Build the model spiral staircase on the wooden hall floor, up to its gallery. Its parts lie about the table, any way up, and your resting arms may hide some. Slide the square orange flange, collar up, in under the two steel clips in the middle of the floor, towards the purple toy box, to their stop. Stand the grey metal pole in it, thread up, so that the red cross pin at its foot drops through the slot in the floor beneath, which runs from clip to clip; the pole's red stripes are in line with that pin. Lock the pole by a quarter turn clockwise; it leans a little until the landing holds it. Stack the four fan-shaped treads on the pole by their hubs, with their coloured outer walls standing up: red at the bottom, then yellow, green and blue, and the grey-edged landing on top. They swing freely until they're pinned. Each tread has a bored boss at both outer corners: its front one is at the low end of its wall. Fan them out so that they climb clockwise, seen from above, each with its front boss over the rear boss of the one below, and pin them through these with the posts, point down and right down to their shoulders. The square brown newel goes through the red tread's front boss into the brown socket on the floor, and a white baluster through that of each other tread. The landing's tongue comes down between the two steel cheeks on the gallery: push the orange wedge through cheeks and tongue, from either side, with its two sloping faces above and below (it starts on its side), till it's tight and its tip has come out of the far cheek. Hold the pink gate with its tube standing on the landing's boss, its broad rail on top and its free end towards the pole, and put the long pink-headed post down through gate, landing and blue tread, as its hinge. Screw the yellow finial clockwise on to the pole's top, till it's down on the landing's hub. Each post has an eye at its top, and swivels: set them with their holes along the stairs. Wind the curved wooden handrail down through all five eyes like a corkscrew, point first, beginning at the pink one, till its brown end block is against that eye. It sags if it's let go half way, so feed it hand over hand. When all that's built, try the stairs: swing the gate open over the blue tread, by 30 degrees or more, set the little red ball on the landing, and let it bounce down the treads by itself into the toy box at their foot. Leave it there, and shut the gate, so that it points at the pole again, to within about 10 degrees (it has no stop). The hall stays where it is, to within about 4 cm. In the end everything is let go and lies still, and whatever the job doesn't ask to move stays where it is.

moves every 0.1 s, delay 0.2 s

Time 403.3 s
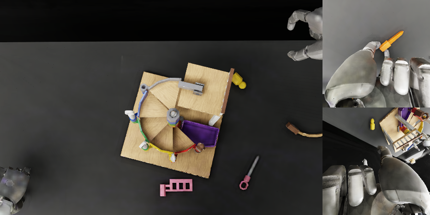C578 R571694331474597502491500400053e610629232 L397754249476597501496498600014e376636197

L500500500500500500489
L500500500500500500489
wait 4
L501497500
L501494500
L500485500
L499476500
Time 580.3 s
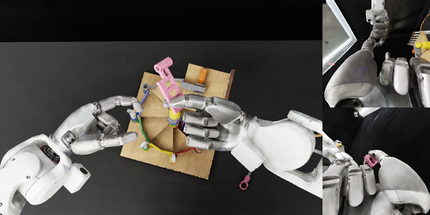C578 R499653286418448522556419516004e614639225 L481672279599487494512554583055e380650202

R501514496469501514499e500518493
R501514495470501514499e500517492
R502513495471501514499e500517491
R502512495472500515499e500516490
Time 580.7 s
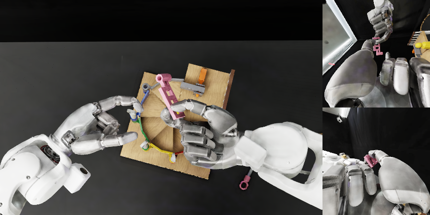C578 R499660284432448552573453550004e614647221 L481672279599487494512554583055e380650202

R503511496472501515499e500515490
R503510497474501514499e500514490
R504510496476501514499e500513490
R504509497477501514499e500512490
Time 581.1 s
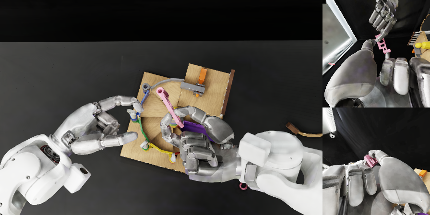C578 R500664282442458570580490559004e614653218 L481672279599487494512554583055e380650202

R504509498478501513499e500511490
R505508498480501512499e500509490
R505507498482501512499e500508491
R505507499484501511499e500507492
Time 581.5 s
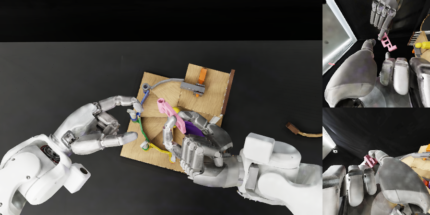C578 R503668281452474584579530554004e614658213 L481672279599487494512554583055e380650202

R505506499486501510499e500507492
R504505499488501508499e500506493
R503505500490501507499e500504495
R503504500492501506499e500503496
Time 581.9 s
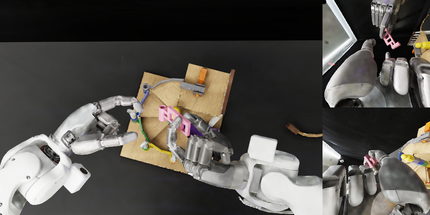C578 R504670281456484589574549545004e614660210 L481672279599487494512554583055e380650202

R502503500494501504499e500503496
R501502499497500502499e500502498
Re500500499
hold
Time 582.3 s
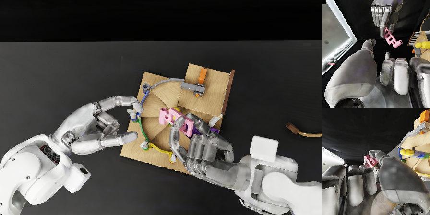C578 R505671280458489590571558540004e614661209 L481672279599487494512554583055e380650202

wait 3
L501502502499501501500e501501502
L503505506496503503500e502504506
L505508510493504506500e504506511
L507511513492506509500e506507516
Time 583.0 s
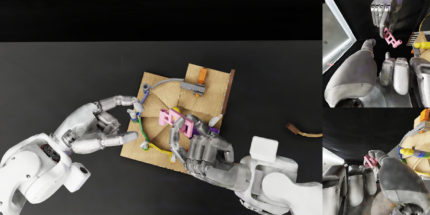C578 R505671280458489590571558540004e614661209 L481673280599490492513557581055e380651204

L508511514491508511500e508507520
L507509513491509513500e509505522
L506507511492508513500e509502522
L504505509493507512500e508500520
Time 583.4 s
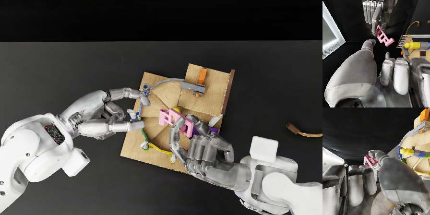C578 R505671280458489590571558540004e614661209 L484679285598505481510570571055e383653211

L502502506495506510500e507500516
L501500504497504506500e504500510
Le502500504
hold
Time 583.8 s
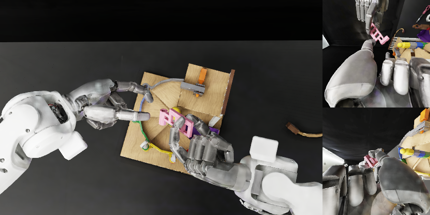C578 R505671280458489590571558540004e614661209 L485680288594517472505576564055e386654217

hold
hold
hold
L504502498501500500484
L507503496501500500484
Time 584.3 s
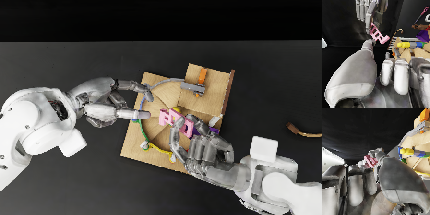C578 R505671280458489590571558540004e614661209 L485680288594518471505576564055e386654218

L507503496500499499495
L507502497
L505502498e500494504
L504501498e499492504
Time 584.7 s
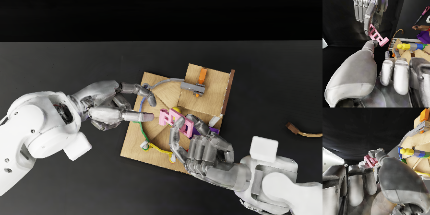C578 R505671280458489590571558540004e614661209 L488681287595517472505576565041e386654218

L504499500
L505501499
L505501499
L504501498
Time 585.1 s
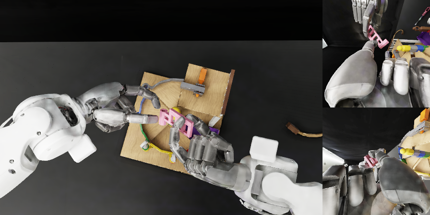C578 R505671280458489590571558540004e614661209 L490682286595517472505576565041e387653219

L504501498
L504501499e500494504
L503500499e499493504
L502498501
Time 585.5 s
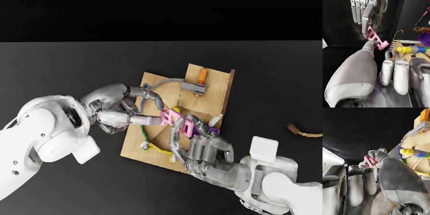C578 R505671280458489590571558540004e614661209 L492683285595517472505577564041e387653220

L502500499
L503500499
L504501499
L504501499
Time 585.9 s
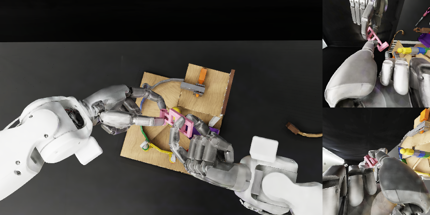C578 R505671280458489590571558540004e614661209 L492682285595517472505576565041e387652221

L503500499e500494504
L503501499e500493504
L503499500
L502499500501500500460
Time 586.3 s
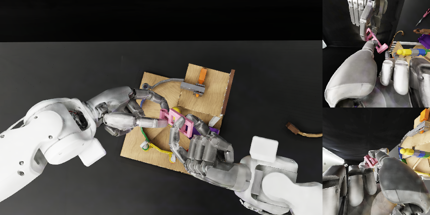C578 R505671280458489590571558540004e614661209 L494683284595517472505576565041e387651222

L500499500501500500460
L500500500501500500490
L500500500500500500492
L500500500500500500492
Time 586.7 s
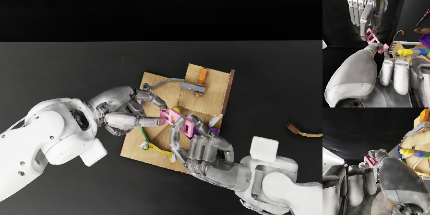C578 R505671280458489590571558540004e614661209 L494683284595517472505576565011e387651222

L500500500500500500492
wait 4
R500500500500500500514
R500500500500500500509
R500500499500500500518
R501500498500500500516e499507492
R501500499500500500514e499508491
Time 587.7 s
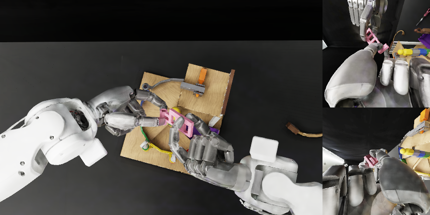C578 R505671280458489590571558540017e614662208 L494683284595517472505576565011e387651222

R500502498499500500508
R502501496
R503501494
R503501493
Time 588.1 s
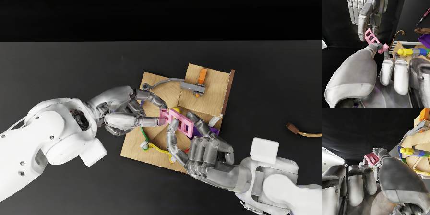C578 R506671279458490590571558540029e614664205 L494683284595517472505576565011e387651222

R503501494e501505488
R503501495e500506488
R502503494
R503501495
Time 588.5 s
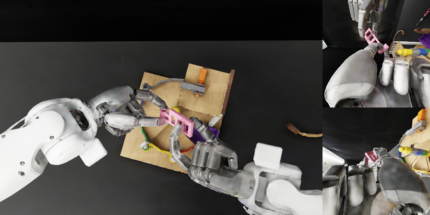C578 R507671276458490590571558540029e614664203 L494683284595517472505576565011e387651222

R502500497
R501500498
R502500497e499505492
R502501497e499506490
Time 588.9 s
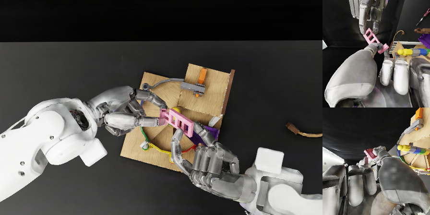C578 R507672275458490590571558540029e615664201 L494683284595517472505576565011e387651222

R501502496
R501501497
R502501497
R502500497
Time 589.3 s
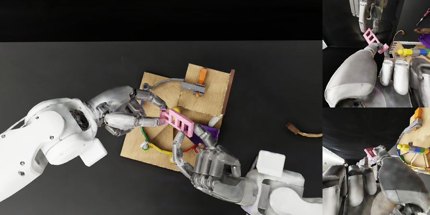C578 R508672274458490590571558540030e615665198 L494683284595517472505576565011e387651222

R502500497e499504492
R502500496e499505491
R501502496
R501501497
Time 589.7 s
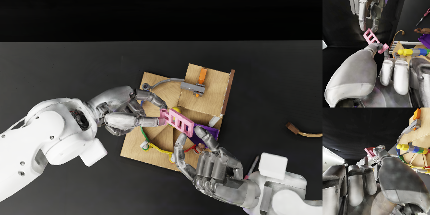C578 R509672272458490590571558539030e615665196 L494683284595517472505576565011e387651222

R501500498
hold
hold
hold
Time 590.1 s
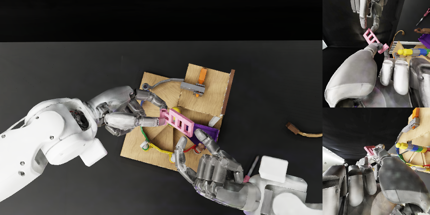C578 R509672271458490590571558539030e616664196 L494683284595517472505576565011e387651222

R504493503
R507486507
R512476512
R517467516
R518466517
R517466517e506488500
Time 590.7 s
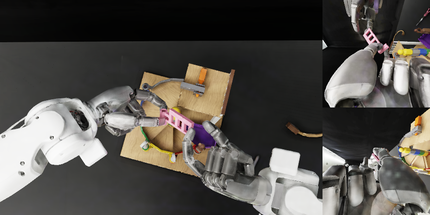C578 R516660277458490590571558539030e618659196 L494683284595517472505576565011e387651222

R513474513e503494498
R509483508
R505491504
hold
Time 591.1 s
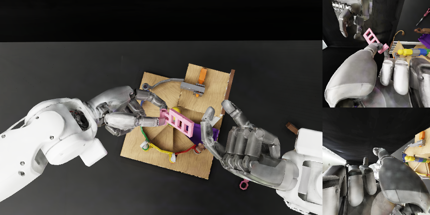C578 R520650282458490590571558540030e620655197 L494683284595517472505576565011e387651222

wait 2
R500501500e500500500
R500502501501501498500e500500500
R500503502502501497500e500500501
R501504503503501496500e500500502
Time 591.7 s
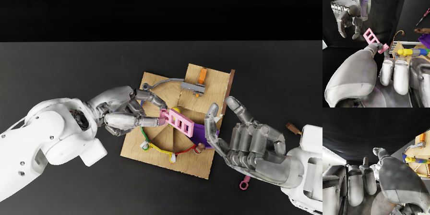C578 R521650283459490590572557539030e621654197 L494683284595517472505576565011e387651222

R501504505505502495500e499500502
R502506506506502494500e499501503
R502506507506502493500e499501503
R502507508507503492500e499500504
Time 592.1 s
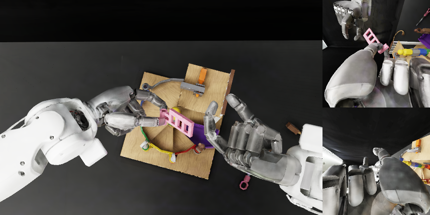C578 R522652284460487591577548541030e620654198 L494683284595517472505576565011e387651222

R503508510508503490500e499500505
R503508511509503489500e499500505
R504509511510504489500e499500505
R505509512511504488500e499500505
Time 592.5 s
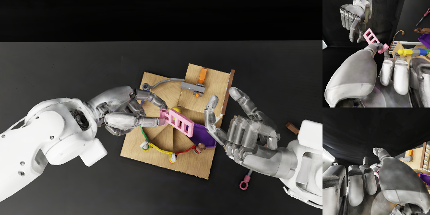C578 R523656289461482590585531543030e620654200 L494683284595517472505576565011e387651222

R505509513512504487500e498500506
R505509514512504487500e498500507
R506509515513504486500e498500507
R506508515514505485500e498500507
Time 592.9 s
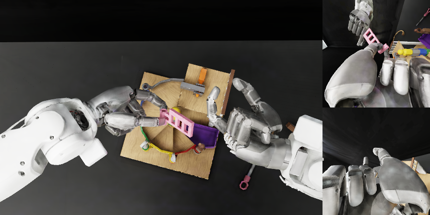C578 R525660294463473589591506540030e620654202 L494683284595517472505576565011e387651222

R506507515515505484500e498499507
R507506516516504483500e498499508
R507506516516503483500e498498508
R507505516517503483500e498498509
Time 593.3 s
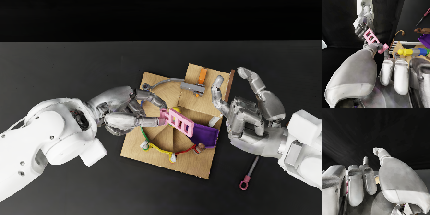C578 R529664301460463584591474532030e619654205 L494683284595517472505576565011e387651222

R507503516518503483500e498498509
R506503515518503482500e498498509
R506502515519503481500e498497509
R506501514519502481500e498497509
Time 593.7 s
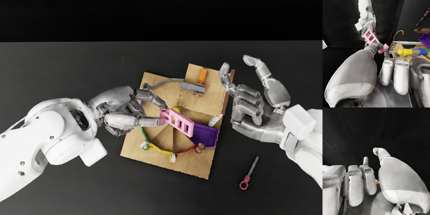C578 R533666309451453573579440514030e618652209 L494683284595517472505576565011e387651222

R504500513519501481500e497497509
R503500513520500481500e497496510
R503500512520499481500e497496510
R502499510520499480500e497495509
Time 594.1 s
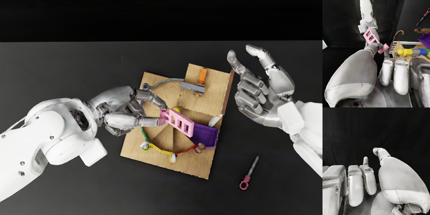C578 R535666315439450561560420494030e617651213 L494683284595517472505576565011e387651222

R501500509520498480500e497495509
R500501509520497480500e497495510
R499501507520496479500e497494510
R499502506520495479500e497494509
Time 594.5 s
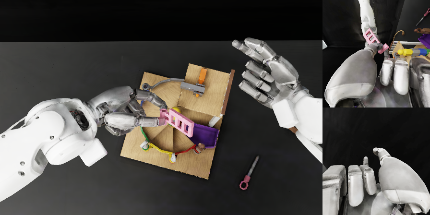C578 R536667319419458541529411466030e616649217 L494683284595517472505576565011e387651222

R499504505519495479500e497494509
R499505504519494479500e497493509
R500507504518493479500e497493509
R500509504517493478500e497493508
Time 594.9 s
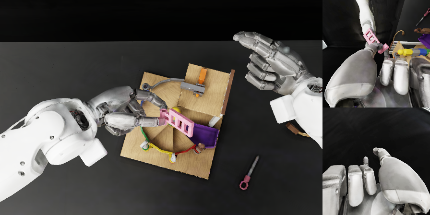C578 R535669321405478524504419442030e615646221 L494683284595517472505576565011e387651222

R501510503517493478500e497492508
R502511503516492479500e497492508
R504512503514492479500e497492508
R506514503513492478500e497492507
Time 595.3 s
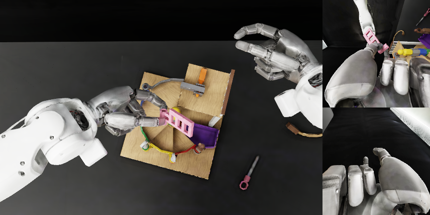C578 R536674323401507510487437423030e613643224 L494683284595517472505576565011e387651222

R509514504513491478500e497492507
R511515504512491479500e497492506
R512515504511492479500e498492506
R514514504510492479500e498492505
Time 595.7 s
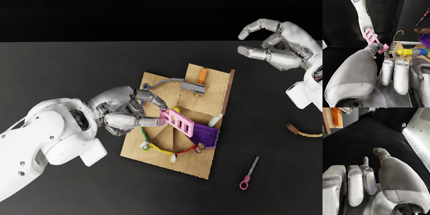C578 R539679324406535503481456412030e612639227 L494683284595517472505576565011e387651222

R516514504509493480500e498492505
R518514505508493480500e498492505
R520512505507493481500e498492505
R520511505506494482500e498492504
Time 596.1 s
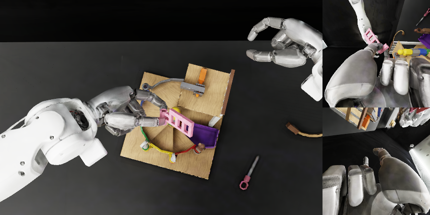C578 R546686325423563500480475405030e612636229 L494683284595517472505576565011e387651222

R521510506505494482500e498493504
R521508506505494483500e498494504
R521507505504495484500e498494503
R521506505503496486500e499494502
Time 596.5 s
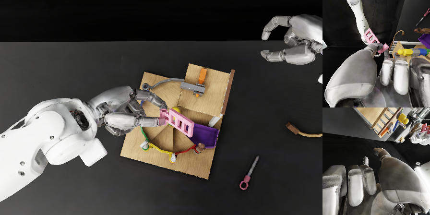C578 R555691328443582500484488402030e611633231 L494683284595517472505576565011e387651222

R519504505503496487500e499494502
R518503504503497488500e499495502
R517503504503497489500e499495501
R515502504502498491500e499496502
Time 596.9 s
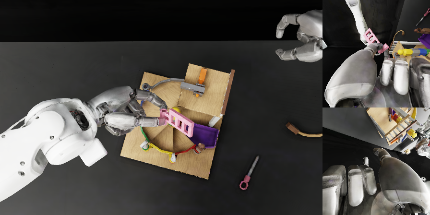C578 R564693329461592501488496401030e610631232 L494683284595517472505576565011e387651222

R512501503501498493500e499497501
R510501502501498494500e499498501
R506500501501499495500e500498500
R503500501e500499500
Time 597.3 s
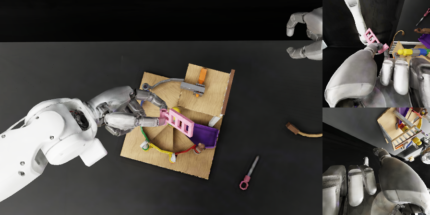C578 R570694331473596502491500400030e610629232 L494683284595517472505576565011e387651222

Re500500500
hold
hold
hold
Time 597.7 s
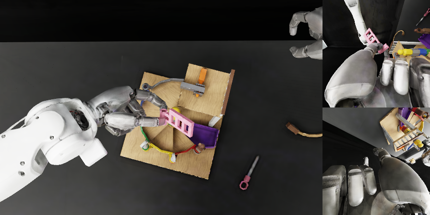C578 R570694331474597502491500400030e610629232 L494683284595517472505576565011e388651222

hold
L500501503502499500492e501501500
L499502511506498499492e502505501
L498503522511497498492e505510502
L497506529515496497492e507514503
L495508532518495497492e509517502
L493510532520494497492e510521501
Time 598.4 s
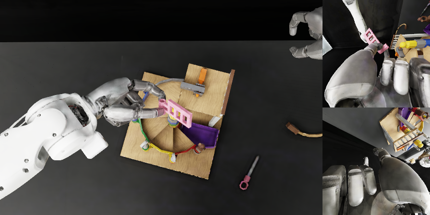C578 R570694331474597502491500400030e610629232 L493684293596519480504564577011e389655223

L492514530522495498492e512523499
L491518524522496499492e513525498
L490522517521498500492e513525495
L490526511519499501492e513524494
